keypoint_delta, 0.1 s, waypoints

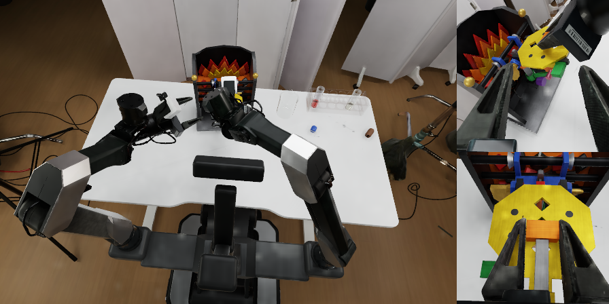R 3 633 547, -6 49 87, 100 0 6, 28. L -96 587 480, 80 18 56, 47 38 -80, 58. Camera 902, 1 87 50, 100 -1 0

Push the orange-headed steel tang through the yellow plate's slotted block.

R501499489526500501470500498 L500499500502503496498500504
